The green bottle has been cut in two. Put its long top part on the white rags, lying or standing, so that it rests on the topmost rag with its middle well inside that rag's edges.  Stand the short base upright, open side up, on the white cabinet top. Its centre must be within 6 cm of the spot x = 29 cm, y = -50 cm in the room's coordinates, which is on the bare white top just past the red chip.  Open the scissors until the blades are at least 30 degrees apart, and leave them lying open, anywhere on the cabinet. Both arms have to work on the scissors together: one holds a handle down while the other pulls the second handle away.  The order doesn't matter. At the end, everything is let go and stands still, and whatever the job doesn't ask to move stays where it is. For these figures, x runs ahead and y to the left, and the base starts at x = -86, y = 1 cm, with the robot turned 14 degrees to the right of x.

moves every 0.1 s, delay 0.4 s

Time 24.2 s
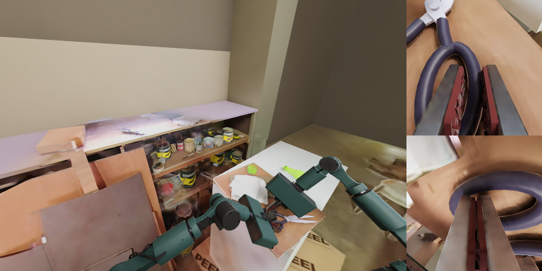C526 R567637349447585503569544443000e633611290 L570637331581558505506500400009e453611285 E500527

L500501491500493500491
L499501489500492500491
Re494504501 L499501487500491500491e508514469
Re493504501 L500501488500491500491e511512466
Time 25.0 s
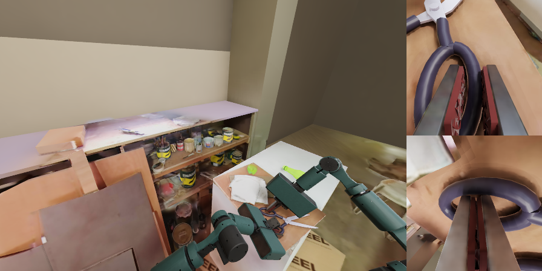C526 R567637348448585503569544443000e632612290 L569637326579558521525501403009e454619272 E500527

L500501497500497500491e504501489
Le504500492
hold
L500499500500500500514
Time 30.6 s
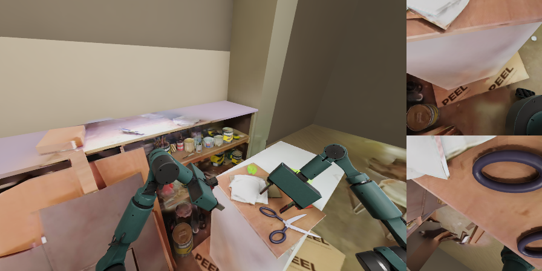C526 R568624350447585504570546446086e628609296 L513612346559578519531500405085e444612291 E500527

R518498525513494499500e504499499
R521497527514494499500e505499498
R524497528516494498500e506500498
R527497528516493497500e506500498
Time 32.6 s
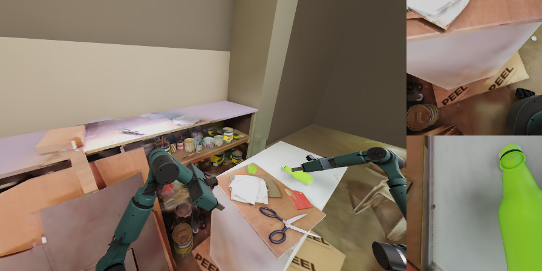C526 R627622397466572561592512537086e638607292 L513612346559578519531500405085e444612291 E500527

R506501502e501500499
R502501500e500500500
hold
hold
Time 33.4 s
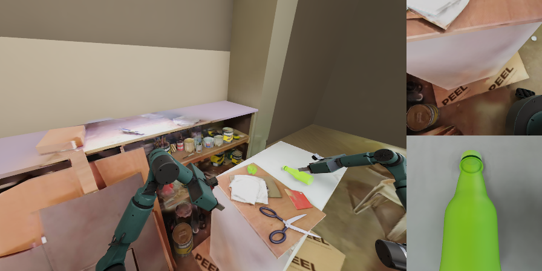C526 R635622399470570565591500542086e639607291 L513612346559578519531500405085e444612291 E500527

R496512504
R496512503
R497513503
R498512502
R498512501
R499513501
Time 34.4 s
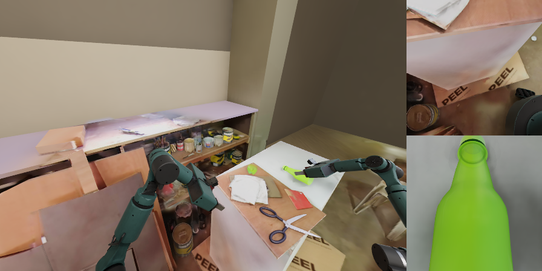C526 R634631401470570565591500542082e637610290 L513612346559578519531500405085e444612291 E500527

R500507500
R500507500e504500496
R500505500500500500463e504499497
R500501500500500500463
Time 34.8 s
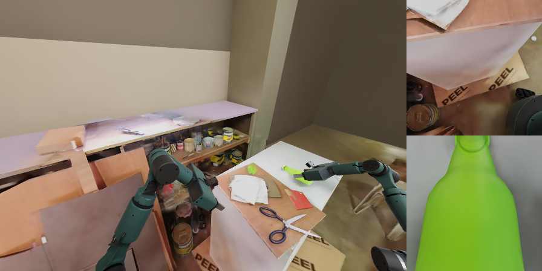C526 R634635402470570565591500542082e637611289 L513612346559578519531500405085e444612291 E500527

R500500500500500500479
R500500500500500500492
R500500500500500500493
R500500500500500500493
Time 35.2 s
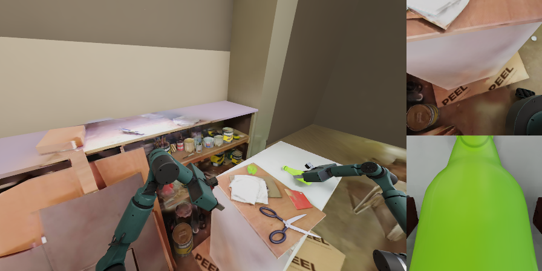C526 R633637402469569565590500543053e637611289 L513612346559578519531500405085e444612291 E500527

R500496500
R500493500500500500504
R500490500
R500486500500500500490
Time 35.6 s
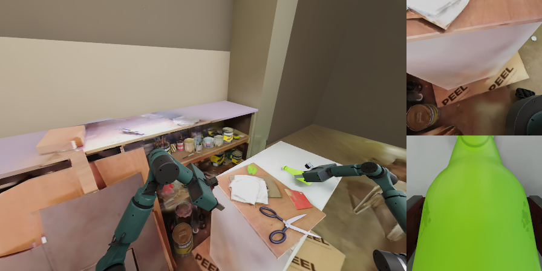C526 R633637402469569565590500543052e637611289 L513612346559578519531500405085e444612291 E500527

R500486499
R500486499500500500504
R500486500
R500488500
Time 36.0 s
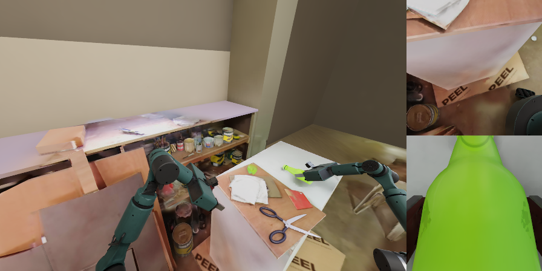C526 R633633401469570565590500543052e638610289 L513612346559578519531500405085e444612291 E500527

R500494500
hold
hold
hold
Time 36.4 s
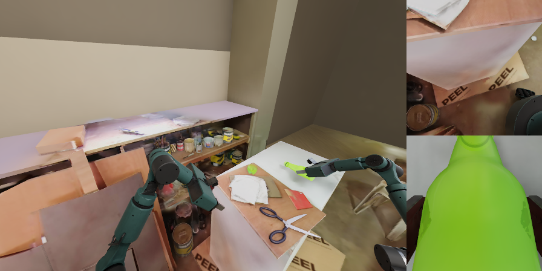C526 R633628401469570565590500543052e638608291 L513612346559578519531500405085e444612291 E500527

R499499500e500500500
R494496500499501499500e499500501
R486493500499502498500e498500501
R477490500500502497500e497500501
R469489499500502497500e496501501
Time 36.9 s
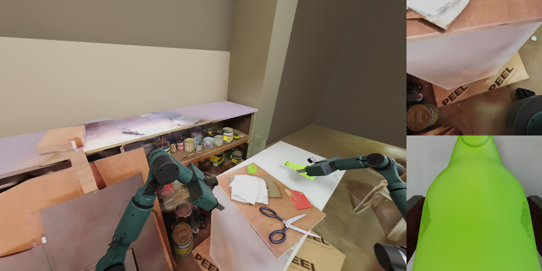C526 R633627401469570565590500543052e638608291 L513612346559578519531500405085e444612291 E500527

R460489497500503497500e495500502
R452489494500502497500e495500502
R445491491501501498500e494500503
R440493486e493501503
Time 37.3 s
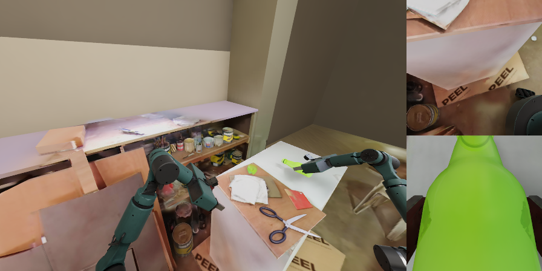C526 R624622401474571566592497539052e638607292 L513612346559578519531500405085e444612291 E500527

R436496481e492501503
R435500476e492501503
R436503472501498500500e493502502
R440506469501498502500e493503501
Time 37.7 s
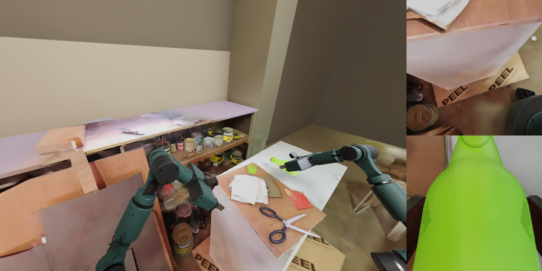C526 R601618398478571567593495536052e635607293 L513612346559578519531500405085e444612291 E500527

R446508467501498502500e494503501
R453508468500497502500e494502501
R462507473499497502500e495501502
R473506479e496501501
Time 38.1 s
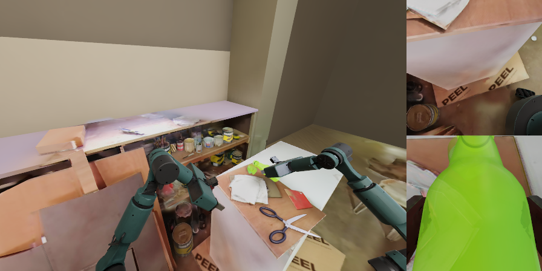C526 R573619386476570567593496536052e632608294 L513612346559578519531500405085e444612291 E500527

R485504487500499501500e498501500
R495502495e501501499
hold
hold
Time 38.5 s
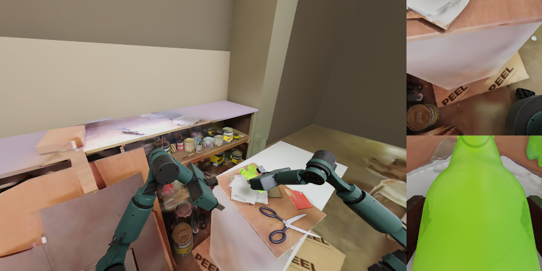C526 R556622374472570566592499540052e630608294 L513612346559578519531500405085e444612291 E500527

hold
hold
R500506500
R500512500
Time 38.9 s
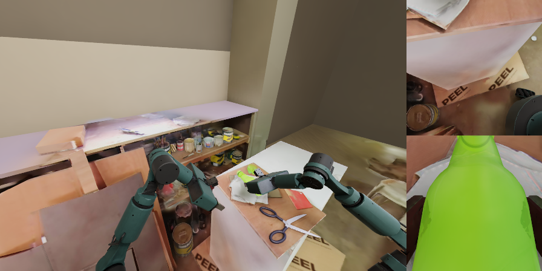C526 R555622374472569566592499540052e629609294 L513612346559578519531500405085e444612291 E500527

R500513500
R500509500e494512494
R500507500e493512494
R499506500
R500505500
R500502500500500500515
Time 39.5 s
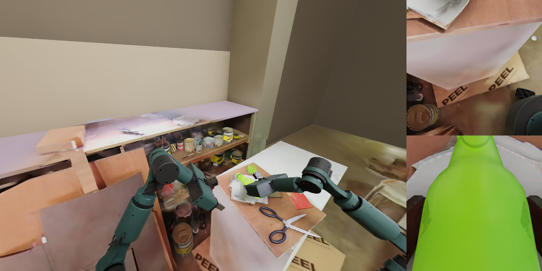C526 R555627373472570566592499540052e629611292 L513612346559578519531500405085e444612291 E500527

R500501500500500500515
R500500500500500500506
hold
hold
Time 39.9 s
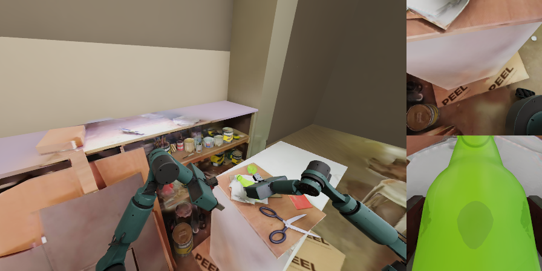C526 R555629373472569566592500540063e628614291 L513612346559578519531500405085e444612291 E500527

hold
R500494500500500500506
R500488500500500500506
R500486500
R499486500
R499489500e492502503
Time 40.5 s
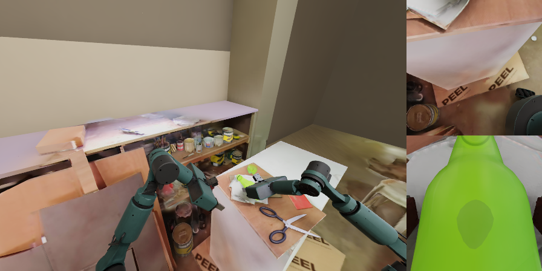C526 R555629373472570566592499540070e628613291 L513612346559578519531500405085e444612291 E500527

R500489499500499500515e491503502
R500488497500500500515
R501487497
R501486498
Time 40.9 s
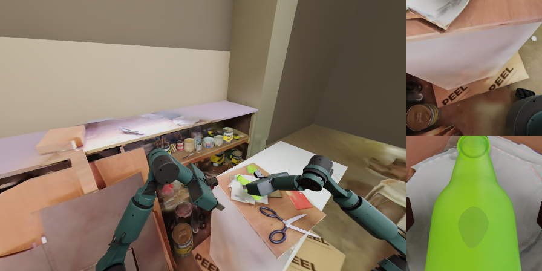C526 R555622373472570566592499540077e627611294 L513612346559578519531500405085e444612291 E500527

R501486497
R501487497e492501503
R501493499e492504501
hold
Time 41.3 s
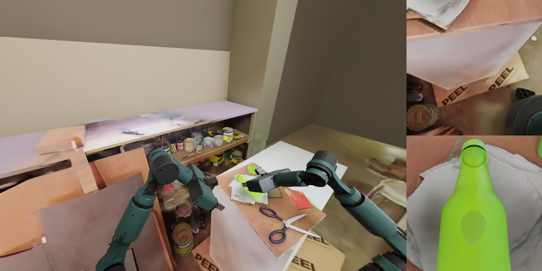C526 R555618372472570566592499540087e625611295 L513612346559578519531500405085e444612291 E500527

hold
hold
R501501506e500499501
R503503521501504501500e499497503
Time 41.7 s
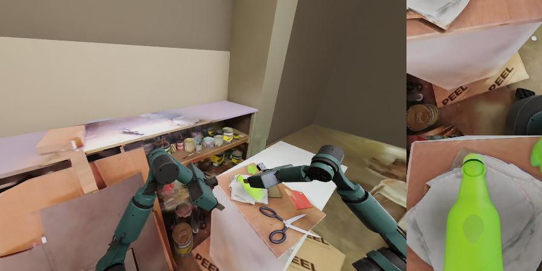C526 R556613372472570566592500540087e623610297 L513612346559578519531500405085e444612291 E500527

R508505539502508502500e497494506
R513507552503510502500e496491508
R519509558503512502500e495489509
R523509557504512501500e495489509
R524508550505510500500e496490508
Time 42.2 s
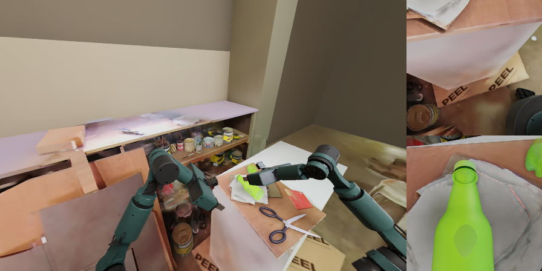C526 R558615381475568569594500534087e622609298 L513612346559578519531500405085e444612291 E500527

R522507539504508500500e497492506
R514504523502505500500e498495504
R505501508e499498502
hold
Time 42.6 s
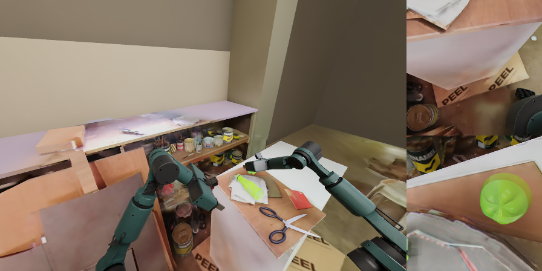C526 R568619407487563577599500516087e621605301 L513612346559578519531500405085e444612291 E500527

hold
hold
hold
R499506502500500500488
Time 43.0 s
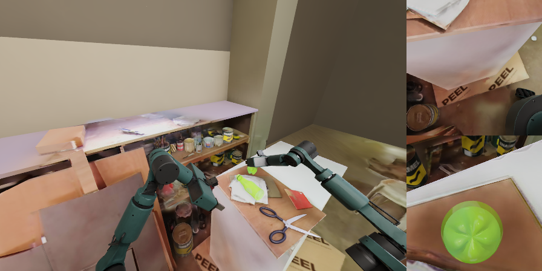C526 R571620410490562578599499513087e620604302 L513612346559578519531500405085e444612291 E500527

R499512504500500500488
R499510503500500500495
R499511502
R499513503
R499510502
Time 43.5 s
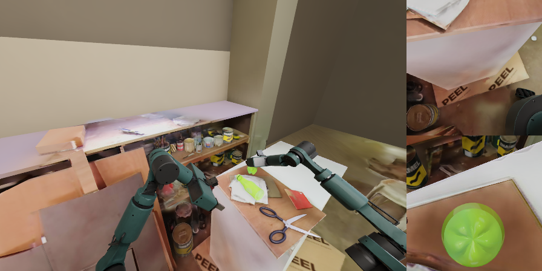C526 R571622412490561578599500514076e620604302 L513612346559578519531500405085e444612291 E500527

R499510501e503498500
R499513501e504499499
R501514500
R501513500
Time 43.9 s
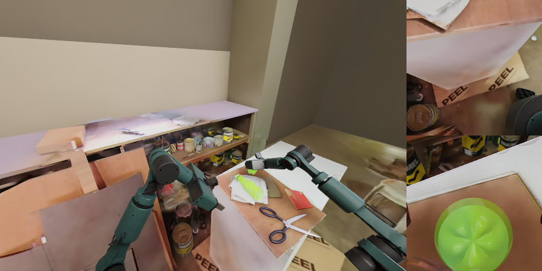C526 R570627413489562578599500514076e619605301 L513612346559578519531500405085e444612291 E500527

R500508500
R500505500
R500506500
R500504500500500500469
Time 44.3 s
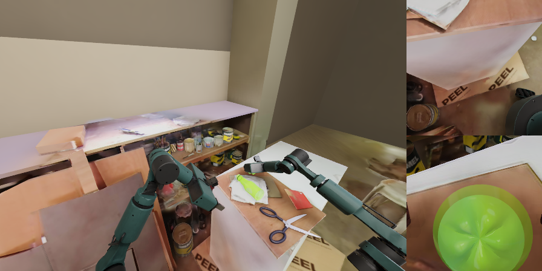C526 R570631413489561578599500514076e620606301 L513612346559578519531500405085e444612291 E500527

R500501500500500500469e503496501
R500500500500500500484e503496502
R501500500500500500493
R500500500500500500493
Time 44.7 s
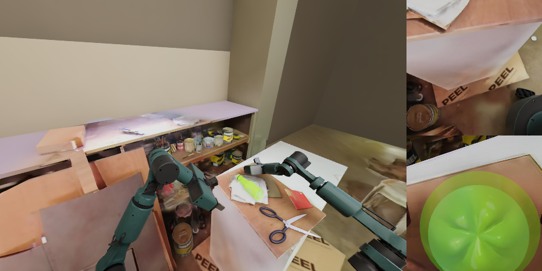C526 R570633413489561578599500514057e620607300 L513612346559578519531500405085e444612291 E500527

R500501500500500500493
R500497500
R500492500
R500490500
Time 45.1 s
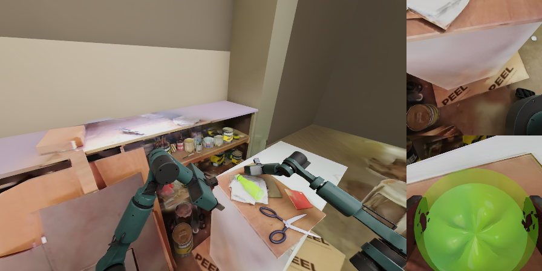C526 R570634413489561578599500514053e620606301 L513612346559578519531500405085e444612291 E500527

R500487500
R500486500
R500486500
R500486500
R500490500
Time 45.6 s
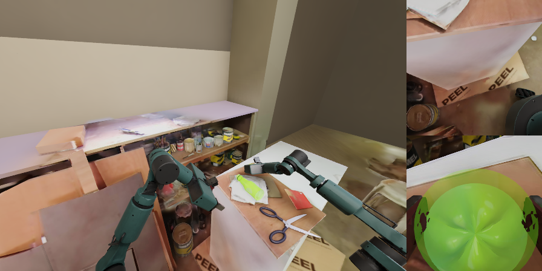C526 R570631412490562578599500514053e620605301 L513612346559578519531500405085e444612291 E500527

R500495501
hold
hold
hold
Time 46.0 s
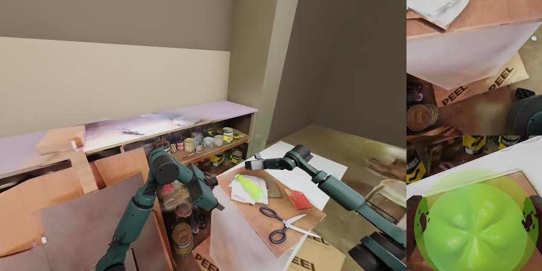C526 R570625412489562578599500514053e621602303 L513612346559578519531500405085e444612291 E500527

hold
R514505495499502501490e507505494
R552513483498507503490e527518477
R596519467497514503490e547529455
R626515451498519501490e558529438
R633505440500520499490e558522429
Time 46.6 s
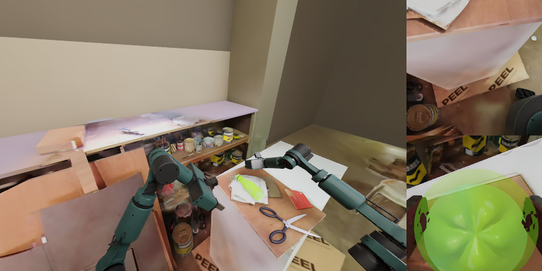C526 R574625411490562578599502512053e627606297 L512612346559578520531500405085e444612291 E500527

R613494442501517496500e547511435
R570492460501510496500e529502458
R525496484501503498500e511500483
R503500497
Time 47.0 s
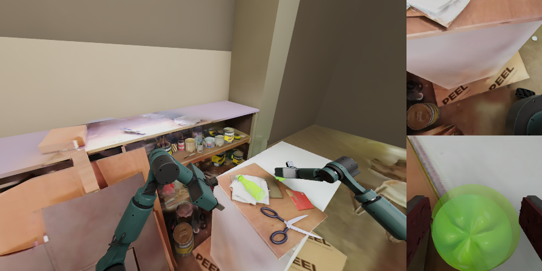C526 R620629392508563577599503488045e642613281 L513612346559578519531500405085e444612292 E500527

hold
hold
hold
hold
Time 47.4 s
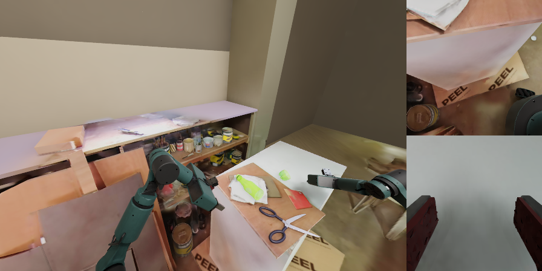C526 R638627382517562577598500479043e652614267 L513612346559578519531500405085e444612291 E500527

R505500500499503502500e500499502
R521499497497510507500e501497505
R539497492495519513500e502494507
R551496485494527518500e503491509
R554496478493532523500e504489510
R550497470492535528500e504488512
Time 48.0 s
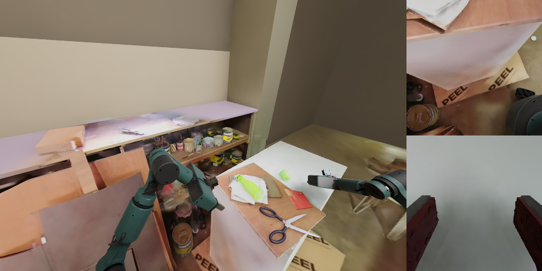C526 R644627380520566572595506468043e652613268 L513612346559578519531500405085e444612291 E500527

R542497464491535530500e504487512
R529497461490534531500e505486512
R516496462491532531500e504487511
R506494465491527528500e503489509
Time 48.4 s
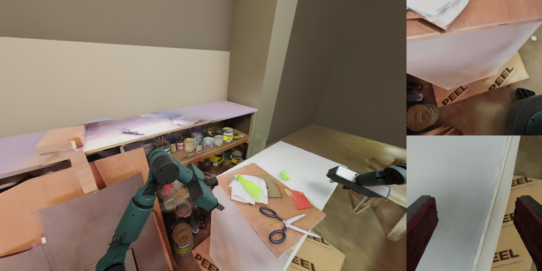C526 R664626370525580555566527430043e653610272 L513612346559578519531500405085e444612291 E500527

R499493470491521524500e503489508
R496494479493515518500e502492506
R497495488497508510500e501496503
R499498496499502503500e500499501
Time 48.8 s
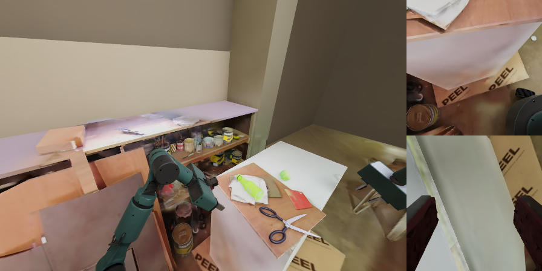C526 R673625353506594533509533406043e655605276 L513612346559578519531500405085e444612291 E500527

hold
hold
hold
hold
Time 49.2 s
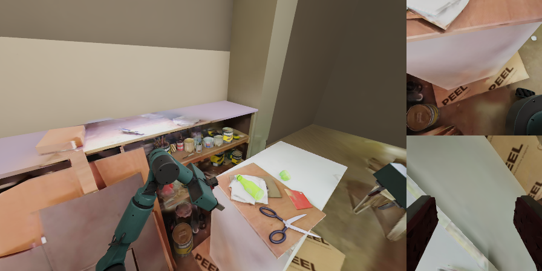C526 R671623347494596528490527404043e656602278 L513612346559578519531500405085e444612291 E500527

B500501506
B500501512
B501501516
B501501519
B500501520
B500500520
B500500520
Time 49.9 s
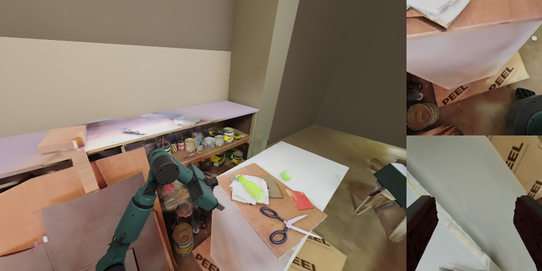C526 R670623349494596527491527404043e655602280 L512612346559578520532500405085e444612291 E500527

B500500520
B500500520
B500500520
B500500520
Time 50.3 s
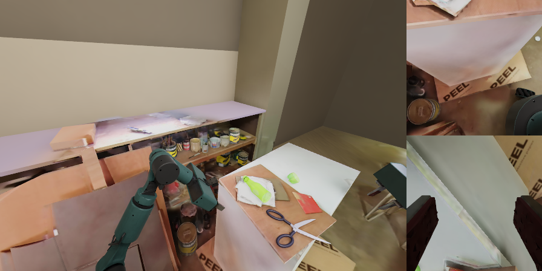C526 R674623348493596527492527404043e660602279 L516613343559578521533500406085e448612288 E500527

B500500520
B500500521
B500500520
B500500520
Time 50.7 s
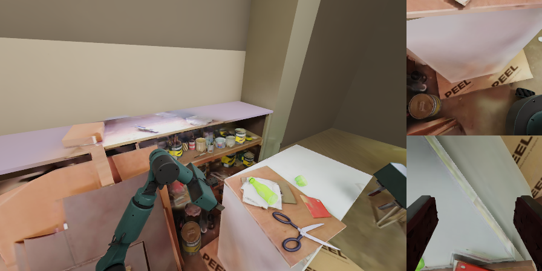C526 R674623348493596527492527404043e660602279 L516613343559578521533500406085e448612288 E500527

B500500520
B500500520
B500500521
B501500521
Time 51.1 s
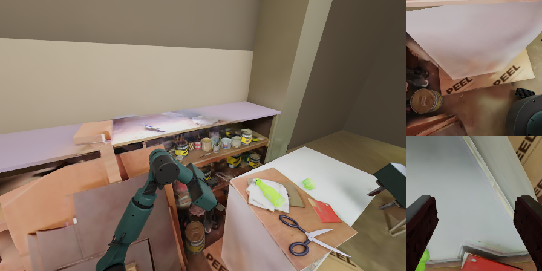C526 R669620341494596528489527404043e653599272 L511610341559578519530500405085e442609287 E500527

B500500520
B500500520
B500500520
B500500520
